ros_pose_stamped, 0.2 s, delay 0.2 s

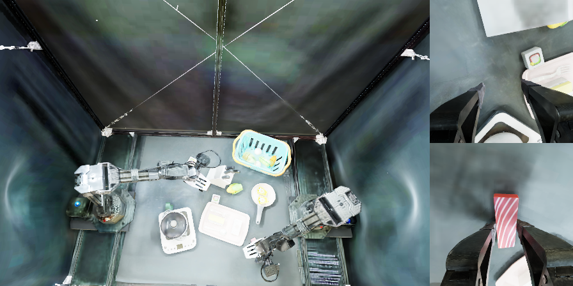R -144 -208 17, 0 0 -100, -33 95 0, 24. L 112 64 115, 7 -25 -97, -50 -85 18, 45. Camera -212 12 1258, 43 -1 -90, 3 -100 3
right_pose: {position: {x: -0.1435, y: -0.2079, z: 0.0165}, orientation: {x: 0.165, y: -0.986, z: 0.002, w: 0.000}}
right_gripper: {position: 0.0235}
left_pose: {position: {x: 0.1123, y: 0.0644, z: 0.1148}, orientation: {x: 0.959, y: -0.254, z: 0.066, w: 0.111}}
left_gripper: {position: 0.0454}

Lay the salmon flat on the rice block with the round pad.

right_pose: {position: {x: -0.1430, y: -0.2074, z: 0.0422}, orientation: {x: 0.165, y: -0.986, z: 0.002, w: 0.000}}
right_gripper: {position: 0.0145}
left_pose: {position: {x: 0.1121, y: 0.0643, z: 0.1148}, orientation: {x: 0.959, y: -0.254, z: 0.066, w: 0.111}}
left_gripper: {position: 0.0446}
